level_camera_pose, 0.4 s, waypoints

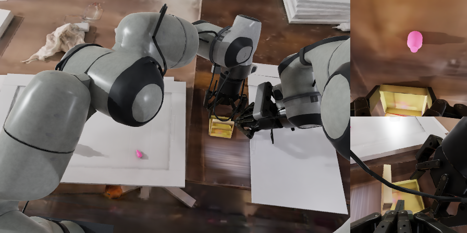R 229 814 409, -64 74 19, 30 1 95, 0. L 199 857 452, -9 89 -46, 99 6 -8, 75. Camera 865, 4 88 47, 100 -4 0
R557703352436574519530501595000 L550714363491589454599506492075

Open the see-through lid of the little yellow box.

R555700340437574521532500595000 L550714363491589454600506492064
